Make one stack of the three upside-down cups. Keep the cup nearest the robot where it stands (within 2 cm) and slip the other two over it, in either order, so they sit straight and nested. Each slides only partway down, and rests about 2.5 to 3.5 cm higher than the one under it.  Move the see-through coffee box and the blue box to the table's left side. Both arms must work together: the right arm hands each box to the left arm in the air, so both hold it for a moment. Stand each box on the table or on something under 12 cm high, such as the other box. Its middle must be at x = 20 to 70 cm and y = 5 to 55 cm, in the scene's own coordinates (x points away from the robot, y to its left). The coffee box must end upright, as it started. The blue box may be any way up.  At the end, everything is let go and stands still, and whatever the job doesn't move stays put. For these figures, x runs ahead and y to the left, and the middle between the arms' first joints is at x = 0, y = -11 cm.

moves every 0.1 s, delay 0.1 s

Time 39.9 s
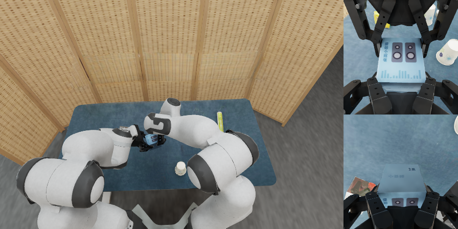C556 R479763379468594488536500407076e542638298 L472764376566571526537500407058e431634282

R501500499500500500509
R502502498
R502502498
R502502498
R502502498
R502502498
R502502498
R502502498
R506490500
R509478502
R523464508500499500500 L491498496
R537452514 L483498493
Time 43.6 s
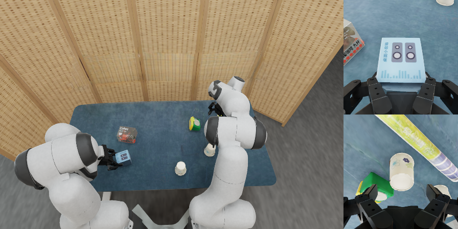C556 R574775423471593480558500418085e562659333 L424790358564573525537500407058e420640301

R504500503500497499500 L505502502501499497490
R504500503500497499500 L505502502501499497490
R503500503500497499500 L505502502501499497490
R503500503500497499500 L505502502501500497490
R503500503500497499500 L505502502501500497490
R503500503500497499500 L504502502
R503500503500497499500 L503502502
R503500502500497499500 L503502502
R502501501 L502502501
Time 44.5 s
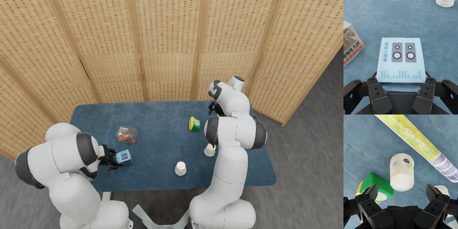C556 R574774423472594480559500419085e562659334 L425790359565572526537500407058e420640302

R501502501
R501502500
R501502500
hold
hold
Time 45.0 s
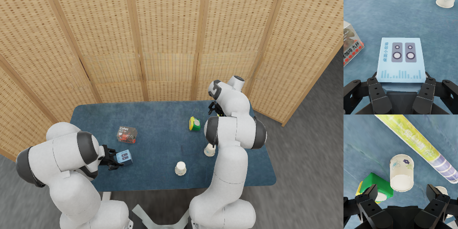C556 R575774423472594480560500420085e562659334 L425791359566571526537500407058e420641303

hold
hold
hold
hold
hold
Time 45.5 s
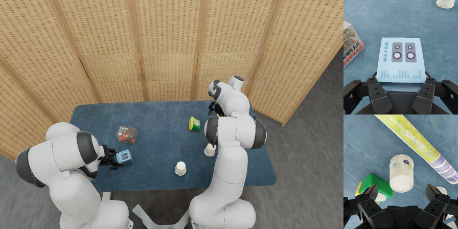C556 R575775423472594479560500420085e562660334 L425791359566571526537500407058e420641303

hold
hold
R497510498 L500500500500500500527
R495521496 L500500500500500500527
R491532494 L493493497500500500527
R488541493 L487486495500500500522
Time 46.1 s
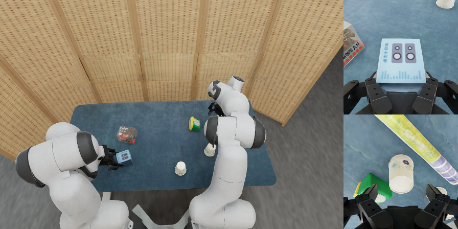C556 R574778423472593478561499420085e562661335 L425790359566571526537500407074e419641302

R488538493 L480478491500500500510
R489531494 L476471488
R492518496 L479464489
R495507499503502500500 L484461490
R497501500503502501500 L491463490
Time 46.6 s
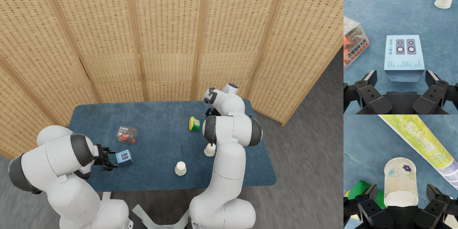C556 R572789420474593476562497421085e562664338 L417784358566570527537501407085e418639297

R497498501503502501500 L496468489
R497498500503502501500 L500474487
R497498500503502501500 L502481486
R497498500503502501500 L502484486
R497498500503502501500 L501486486
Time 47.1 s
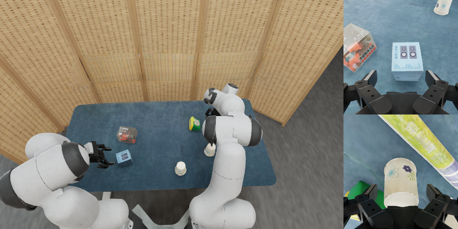C556 R572789420474593476562497421085e562665338 L415777358566570528537502407085e418636288

R497498500503502501500 L500485486
R497498499503502501500 L500484486
R496498498502502501500 L500484487
R496497498 L501486487
R496496498 L502489488
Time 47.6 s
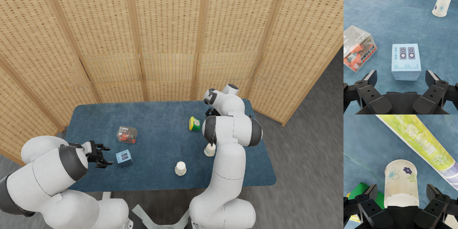C556 R572790421474594478561498421085e562664338 L414774358566570527537501407085e418635285

R496497499 L503492488
R496497499 L504494488
R496497499 L504494488
R496497499 L504494488
R496497499 L503494488
R496498499 L503494488
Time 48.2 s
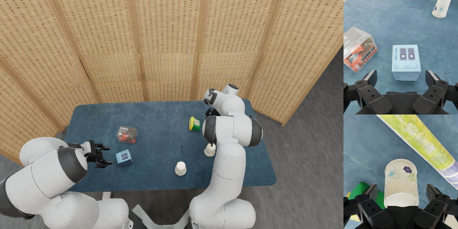C556 R571789421473594479560499420085e561664338 L414773358566570528537502407085e418635283

R497498499 L503494488
L503494488
L503494488
L503493491
L503494494
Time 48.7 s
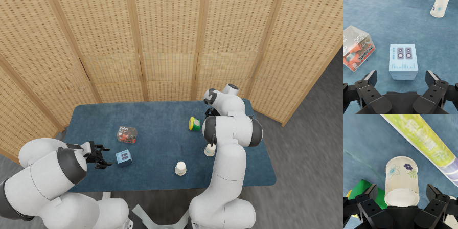C556 R571789420473594479560500420085e561663337 L414773355566570526537500407085e418635282

L502496498
L501498499
hold
hold
hold
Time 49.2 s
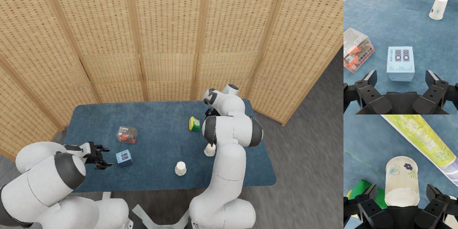C556 R571789420473594479560500420085e561663337 L415771355566570527537500407085e419635278

hold
hold
hold
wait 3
R501501500500500500460
R501501500500500500460
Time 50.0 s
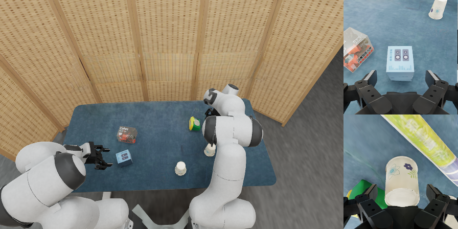C556 R571789420473594479560500420085e561663337 L415771354566570526537500407085e419635278

R501501500500500500460
R501501500500500500460
R501501500500500500460
R500501500500500500460
R500501500500500500460
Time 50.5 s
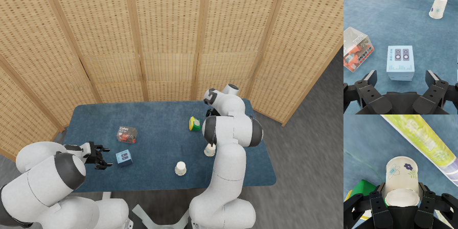C556 R571789420473594479560500420054e561662336 L415771355566571526537500407085e419635279

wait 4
R501489497
R501476494
R498455486
R496436477
R483433457498498500490
R471438440498496499490
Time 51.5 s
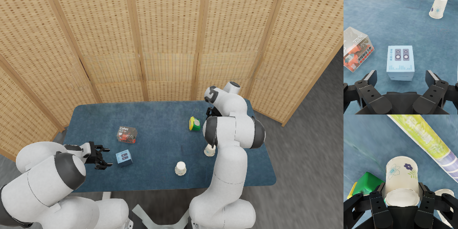C556 R569777418471594481560503420054e560656329 L415771355566571526537500407085e419635279

R460454425497495498490
R452468417497494497490
R450477415497494496490
R451481418499494495490
R453482421500494495490
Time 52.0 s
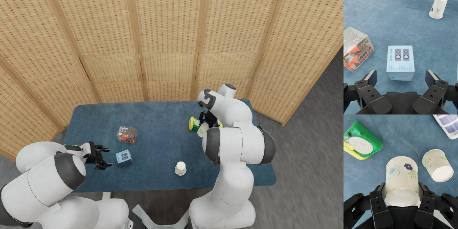C556 R550764393470593477566503425054e556641308 L415771355566571526537500407085e419635279

R455481423500494495490
R456479424501495495490
R457479425501495495490
R457484426502495495490
R456489428502496496490
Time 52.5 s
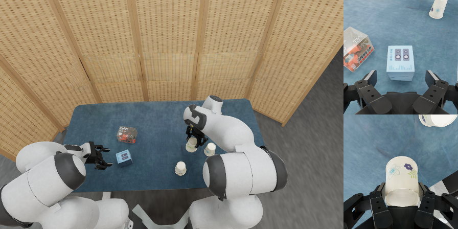C556 R530759366473593473572501430054e554634284 L415771355566571526537500407085e419635279

R462504438502498496490
R468516448502500498490
R479520463
R486518475
R493509488
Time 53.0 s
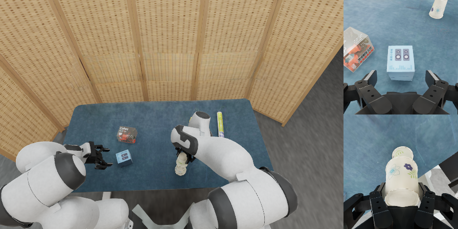C556 R518765346476594474574500433054e554634269 L414771355566571526537500407085e419635279

R495501497
R496497501
R496495502
R496495502
R496495502
R496495502
R496495502
R496495502
R496495502
